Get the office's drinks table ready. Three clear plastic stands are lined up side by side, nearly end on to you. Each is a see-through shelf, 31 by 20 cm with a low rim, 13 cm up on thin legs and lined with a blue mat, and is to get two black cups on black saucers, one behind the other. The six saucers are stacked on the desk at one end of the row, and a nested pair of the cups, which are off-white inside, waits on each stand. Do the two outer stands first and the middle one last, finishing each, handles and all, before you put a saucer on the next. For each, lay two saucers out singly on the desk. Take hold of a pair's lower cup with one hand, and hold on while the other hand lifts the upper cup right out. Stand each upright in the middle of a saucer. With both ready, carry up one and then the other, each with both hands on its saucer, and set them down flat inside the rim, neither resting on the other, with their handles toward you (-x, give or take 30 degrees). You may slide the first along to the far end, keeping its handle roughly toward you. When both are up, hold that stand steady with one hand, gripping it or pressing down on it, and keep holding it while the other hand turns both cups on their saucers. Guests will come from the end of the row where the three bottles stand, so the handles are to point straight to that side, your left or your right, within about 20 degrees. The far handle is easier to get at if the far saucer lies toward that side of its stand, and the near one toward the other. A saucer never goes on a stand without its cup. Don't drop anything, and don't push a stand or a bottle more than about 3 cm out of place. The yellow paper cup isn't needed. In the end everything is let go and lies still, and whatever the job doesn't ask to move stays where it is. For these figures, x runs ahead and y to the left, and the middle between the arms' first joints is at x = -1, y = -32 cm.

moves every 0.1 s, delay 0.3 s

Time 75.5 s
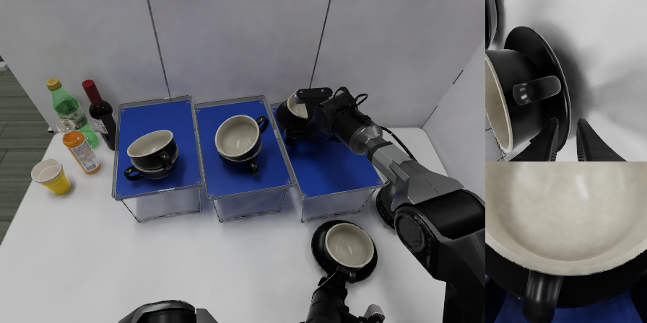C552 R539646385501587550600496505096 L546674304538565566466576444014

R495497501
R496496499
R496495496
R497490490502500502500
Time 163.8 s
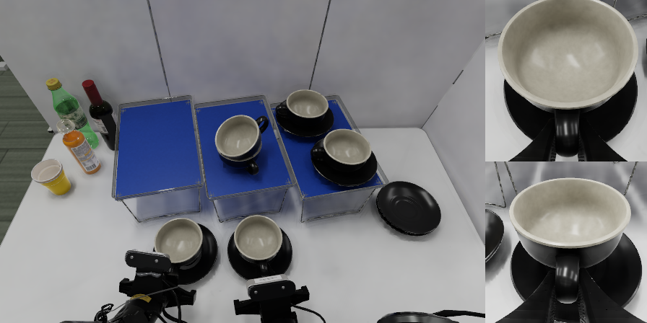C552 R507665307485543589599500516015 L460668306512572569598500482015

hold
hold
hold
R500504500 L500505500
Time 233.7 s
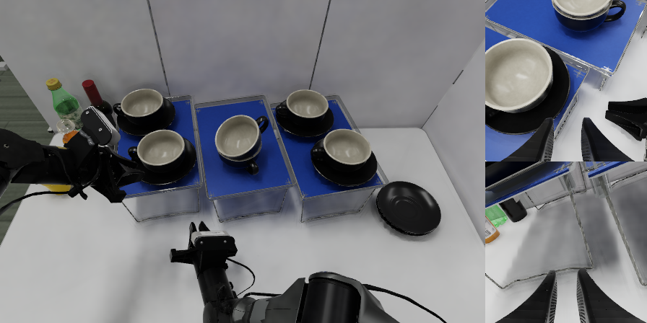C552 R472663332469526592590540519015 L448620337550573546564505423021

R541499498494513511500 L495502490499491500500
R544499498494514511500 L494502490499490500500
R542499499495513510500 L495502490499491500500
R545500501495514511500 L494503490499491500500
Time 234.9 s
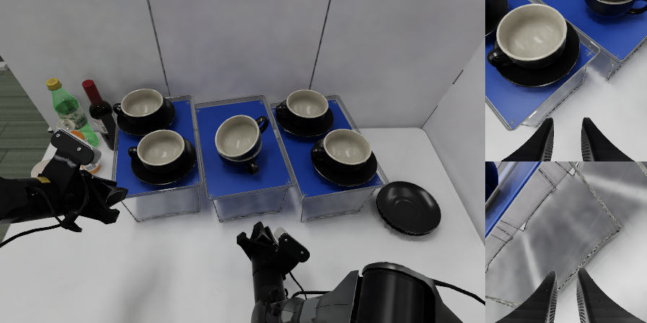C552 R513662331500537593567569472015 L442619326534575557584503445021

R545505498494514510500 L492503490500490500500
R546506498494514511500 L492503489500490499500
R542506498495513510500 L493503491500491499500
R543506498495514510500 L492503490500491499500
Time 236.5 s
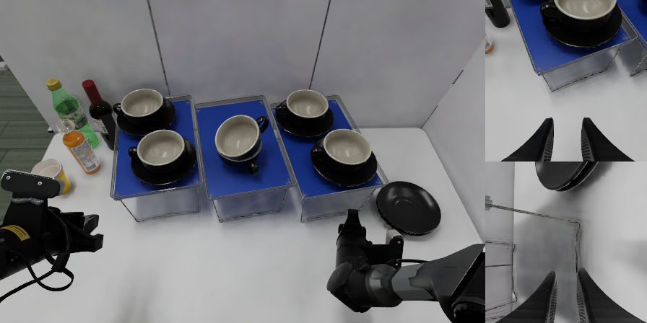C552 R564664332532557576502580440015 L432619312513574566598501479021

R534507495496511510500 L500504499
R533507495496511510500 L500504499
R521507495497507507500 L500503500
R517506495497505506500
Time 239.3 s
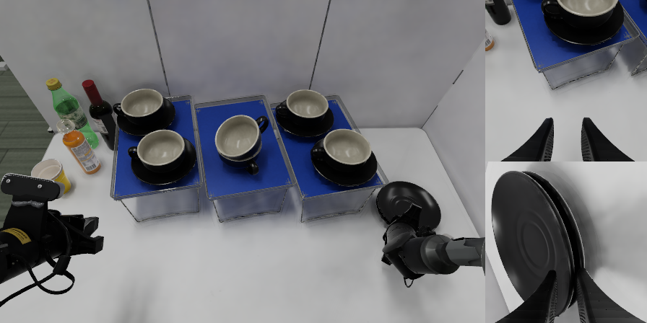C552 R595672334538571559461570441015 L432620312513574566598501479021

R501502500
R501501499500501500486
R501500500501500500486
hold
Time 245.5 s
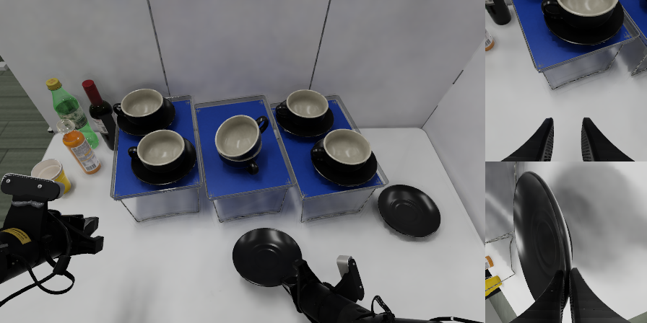C552 R520662301455571555532570436004 L432620312513574566598501479021

R467509503506501499498
R464512503507501498498
R470511502506501499498
R480514502503501499498
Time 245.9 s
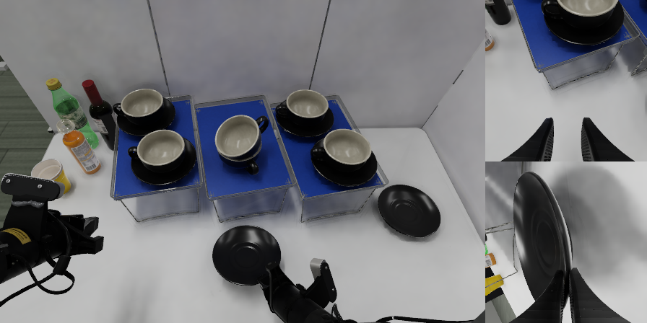C552 R508665302457567560532574441004 L432620312513574566598501479021

R489520501
R493524501
R495525500
R495517500
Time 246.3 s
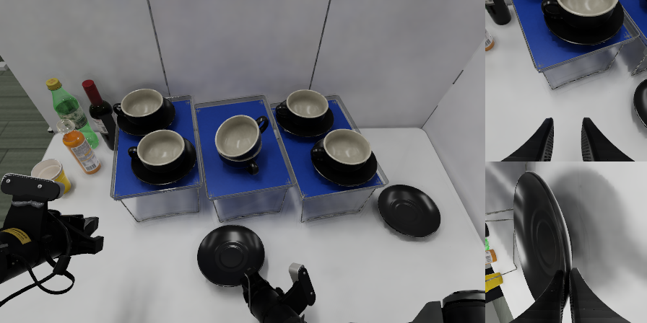C552 R500669303459564565534577445004 L432620312513574566598501479021

R496513498
R498511497
R499510496497499499498
R500510496497499499498
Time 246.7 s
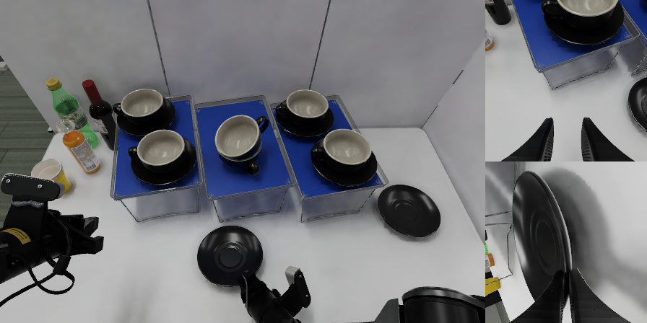C552 R499673304459562567532578447004 L432620312513574566598501479021

R500510496497499499498
R500510496497499498514
R501509496497500498512
R501508496497500498508
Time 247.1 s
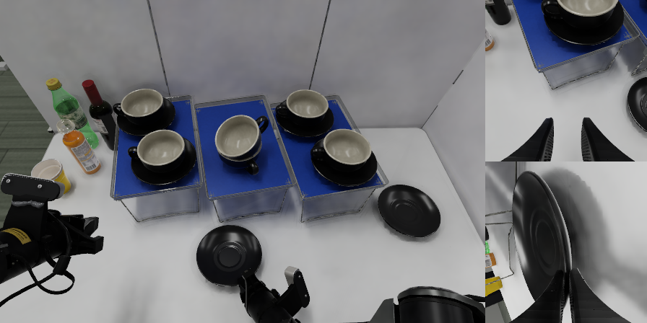C552 R499673304459561567531579447004 L432620312513574566598501479021

R501504497
R501504498
R501503498
R504497495
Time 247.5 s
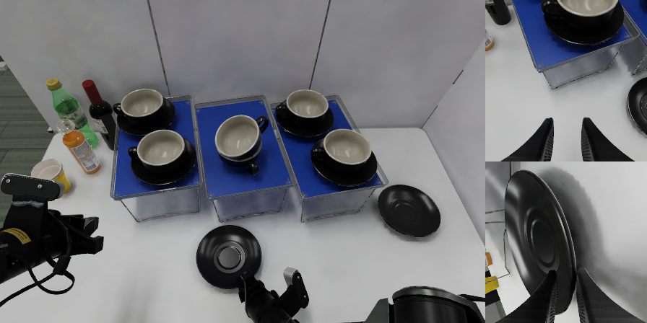C552 R498675304459563566533578446015 L432620312513574566598501479021

R506491491
R510484486
R514481483
R513487488
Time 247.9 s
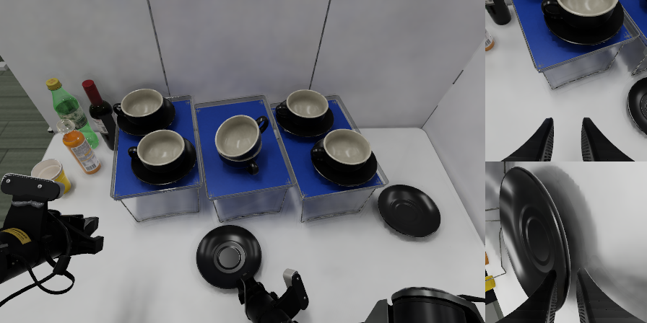C552 R498675303459564565533577446015 L432620312513574566598501479021

R510494494
R507498498
R506499499
R505499499
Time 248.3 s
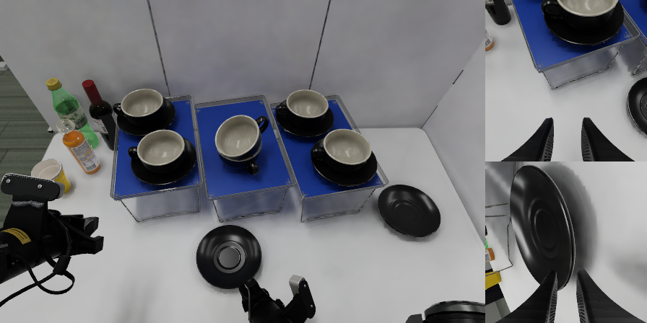C552 R500670298459563565532577445015 L432620312513574566598501479021

R505500500
R504500500
R503500500
hold
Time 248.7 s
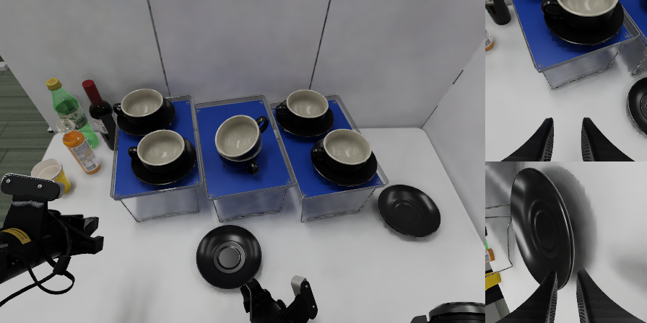C552 R501670298459564565533577445015 L432620312513574566598501479021

hold
hold
hold
R506497504499500499508
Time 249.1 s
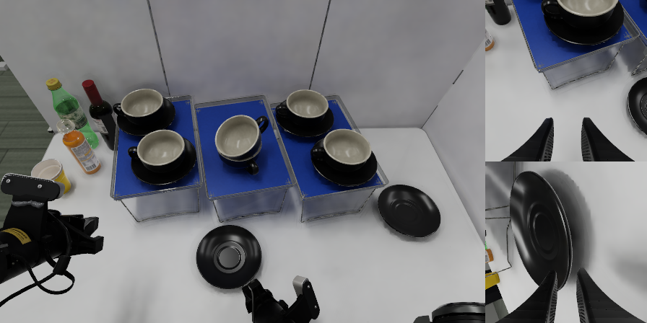C552 R502670298459564565533577445015 L432620312513574566598501479021

R513494507498500499508
R525491511497501497505
R533489515496501496500
R536488516495501496500
R539489516495501496500
R540490516495501496500
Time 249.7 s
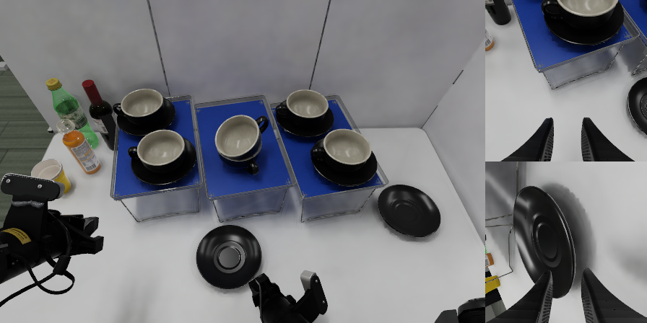C552 R508667300461566564534575443022 L432620312513574566598501479021

R540491515495501496500
R529494511496500497500
R530495510496500497500
R534495511496500498500
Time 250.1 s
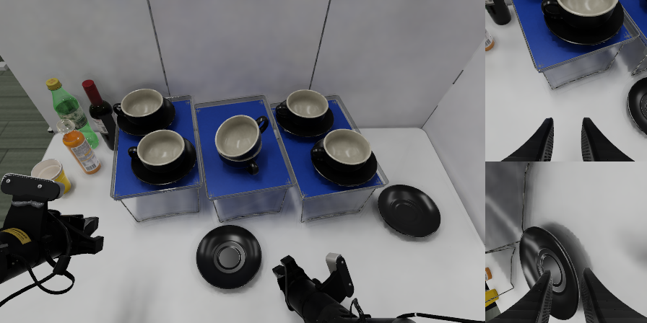C552 R520663305464570561535571439022 L432620312513574566598501479021

R539494513496500497500
R529496509497500498500
R529496508498499498500
R534497509497501499500
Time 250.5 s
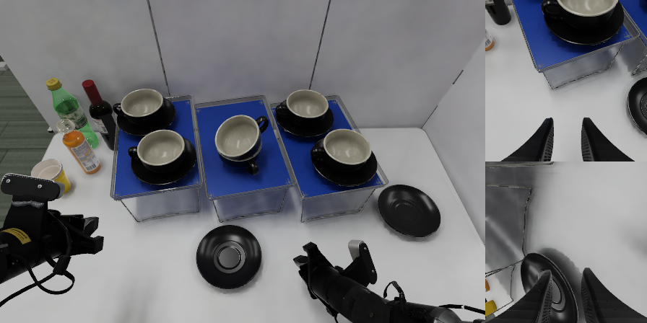C552 R531661309467574559536567435022 L432620312513574566598501479021

R540496511497500499500
R529497508
R529498507499498498500
R533498509
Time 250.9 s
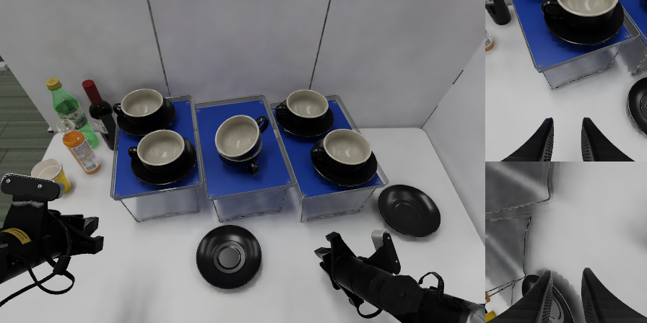C552 R544659313469576557535565432022 L432620312513574566598501479021

R540497512
R529496509500500501500
R528497509
R532497511
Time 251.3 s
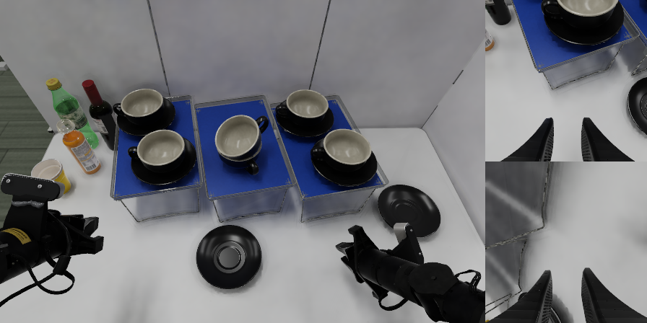C552 R554659315471578556537563432022 L432620312513574566598501479021

R539498513502499501500
R529499510
R530500510502499501500
R534501511503500502500
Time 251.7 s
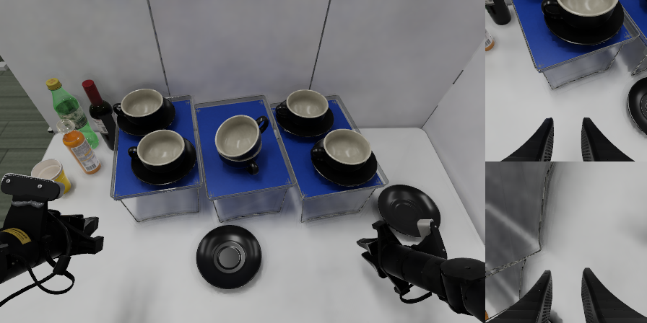C552 R567659318471578556535563431022 L432620312513574566598501479021

R541502512503500502500
R531501510503499502500
R531503510504499502500
R534505510504499503500
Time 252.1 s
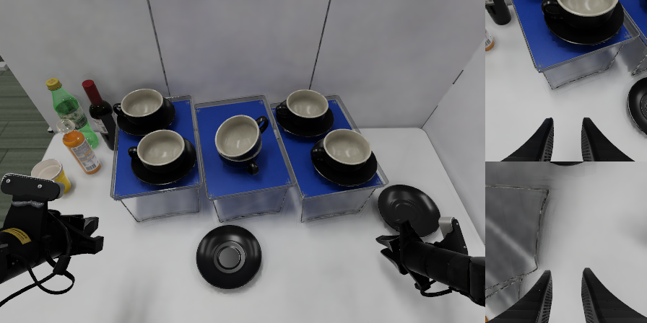C552 R577660319471577557535564432022 L432620312513574566598501479021

R541506511505500503500
R532504510504500503500
R532506510505500503500
R534509511505500503500
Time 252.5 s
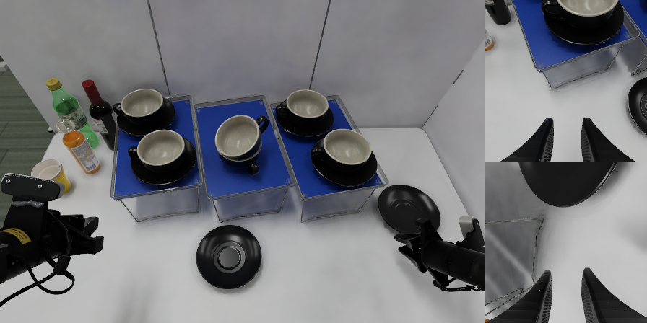C552 R589662322469574559533567434022 L432620312513574566598501479021

R538510512506500503500
R531507510506500502500
R527507510506500503500
R523507510505500503500
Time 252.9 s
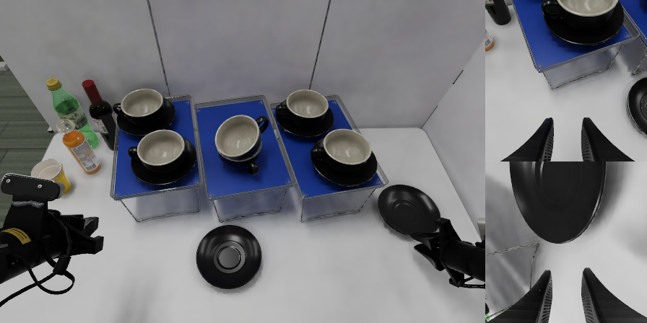C552 R600666324468571562532570436022 L432620312513574566598501479021

R521507510504500502500
R518506509504500502500
R515504508504500502500
R513503507504500502500
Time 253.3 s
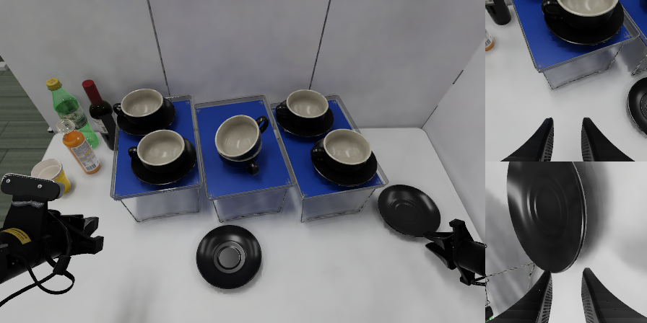C552 R608669326466568565531573439022 L432620312513574566598501479021

R512502507503500502500
R509501506503501502500
R508501505502501502500
R508501505
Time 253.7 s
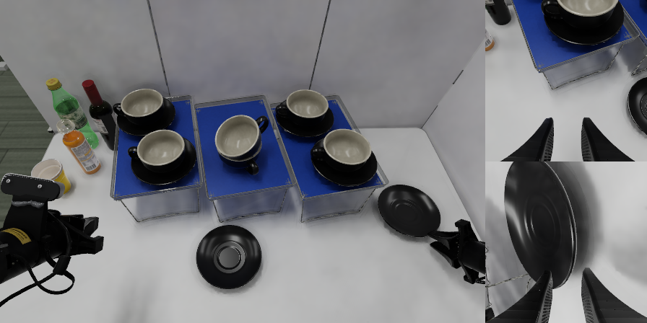C552 R611671327466566566530575441022 L432620312513574566598501479021

R510502506503500501500
R508501505503500501500
R505500504
R504498503
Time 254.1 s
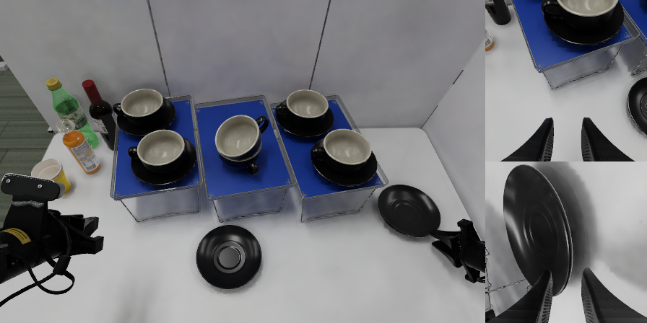C552 R613672328466566567530575441022 L432620312513574566598501479021

R504498503
R503498503
R503498503
R502498502
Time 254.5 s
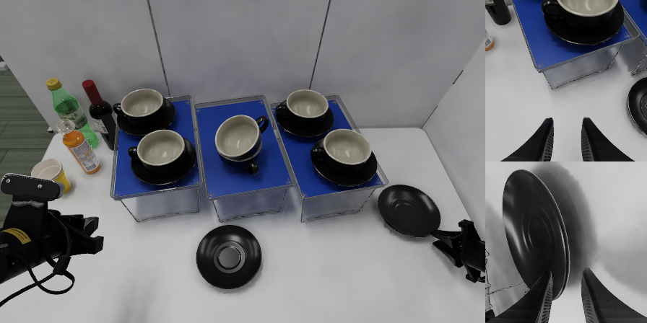C552 R614673328465565567530576442022 L432620312513574566598501479021

R502499501
R501499501
hold
hold
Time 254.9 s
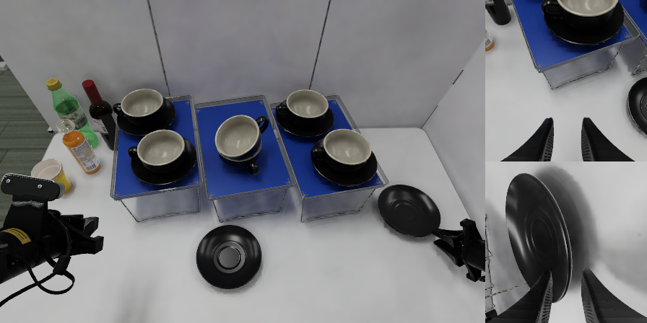C552 R615672329465564568529577443022 L432620312513574566598501479021

hold
R498503502
R497505505
R495509509
R494512512
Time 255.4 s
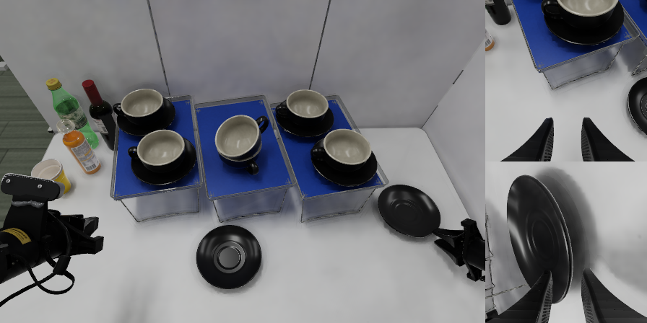C552 R615672329465564569529577443022 L432620312513574566598501479021

R494512512
R496511510
R498508506
R500505503
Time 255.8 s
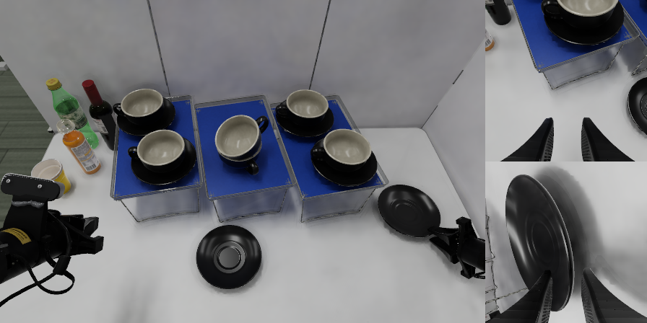C552 R613675332464563569527578444022 L432620312513574566598501479021

R500504501
R500503500
R500503500
R500503500
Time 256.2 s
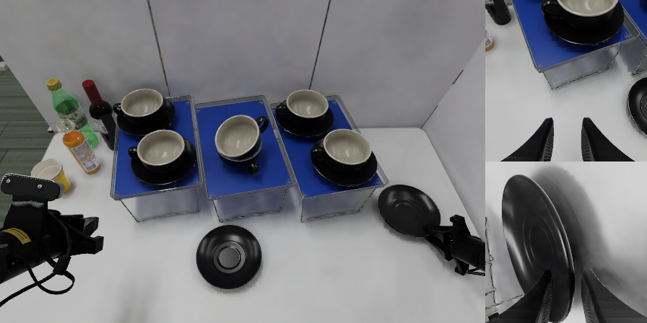C552 R613676334464563569527578444022 L432620312513574566598501479021

R500503500499500499478
R500502500499500499478
R500501500499500500491
hold
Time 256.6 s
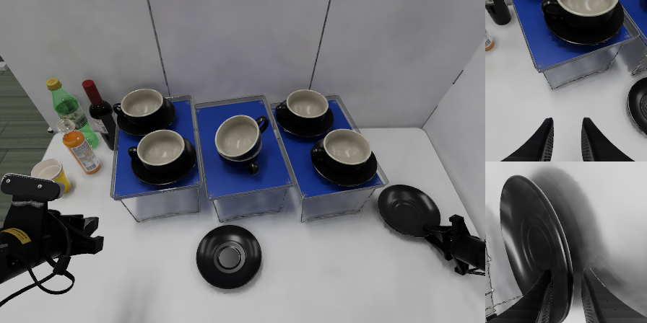C552 R613677334465564569528577443010 L432620312513574566598501479021

hold
hold
R501495497501501501496
R502488495503501502496
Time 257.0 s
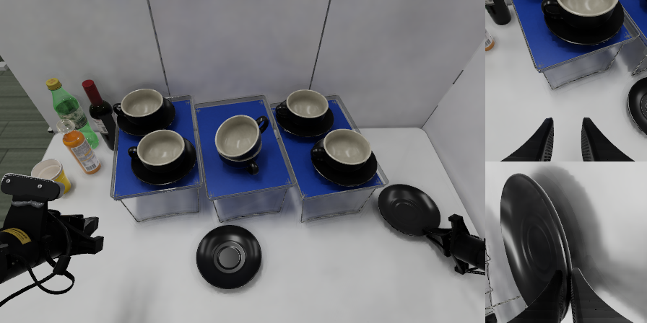C552 R612676334465563569529577444006 L432620312513574566598501479021

R502477493507500504496
R502468491510500506496
R499472493509499505497
R496478497508498504497
